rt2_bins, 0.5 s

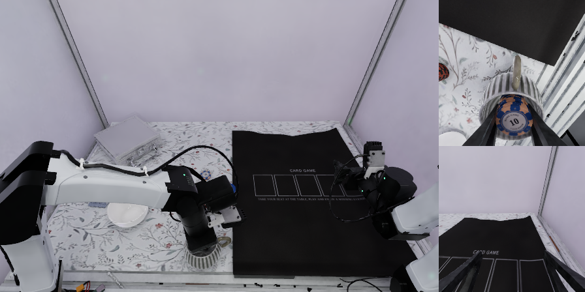R 378 -397 129, 99 7 -14, 6 -100 -2, 95. L 140 56 73, 5 -13 -99, -94 -34 0, 41. Camera -153 1 680, 74 3 -67, 2 -100 -2

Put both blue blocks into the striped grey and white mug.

0 128 128 128 128 128 128 0 128 128 128 128 128 129 179
